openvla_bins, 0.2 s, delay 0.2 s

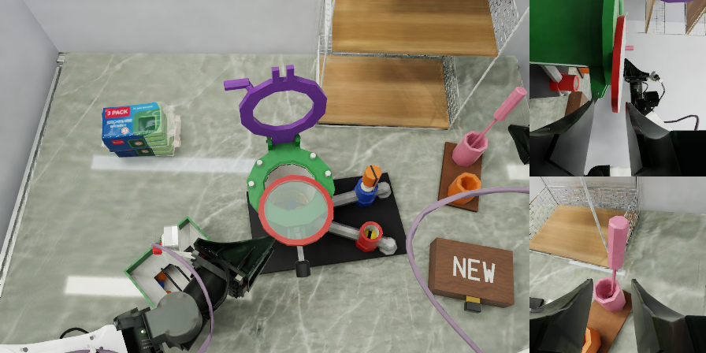R 470 -89 793, -29 -79 54, 95 -18 25, 40. L -2 112 721, 52 -73 44, 3 -50 -86, 31. Camera 869, -3 -43 -90

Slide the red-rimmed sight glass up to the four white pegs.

128 128 128 128 128 128 121 127 130 127 128 129 128 96
